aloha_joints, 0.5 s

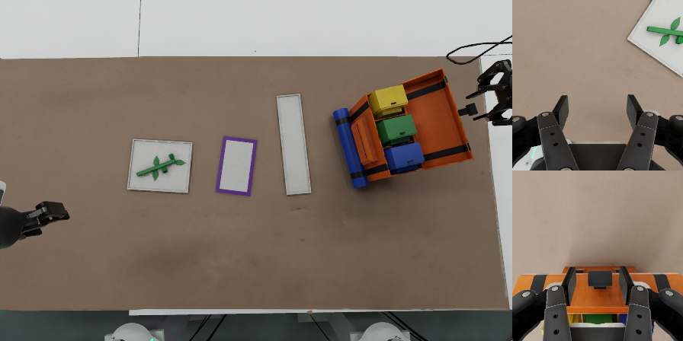R joints -14 28 0 -71 6 95 64, 678 -528 227, -1 9 -100, -98 -21 -1, 51. L joints -9 -27 8 -132 3 106 -28, 416 438 263, 1 0 -100, 47 -88 0, 64. Camera 450 -11 870, 12 1 -99, -1 -100 -1
[-0.163, -0.463, 0.138, -2.299, 0.059, 1.855, -0.489, 0.73, -0.249, 0.481, -0.003, -1.238, 0.111, 1.666, 1.120, 0.59]

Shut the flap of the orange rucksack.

[-0.163, -0.463, 0.138, -2.299, 0.059, 1.855, -0.489, 0.73, -0.243, 0.471, -0.003, -1.274, 0.101, 1.694, 1.120, 0.59]
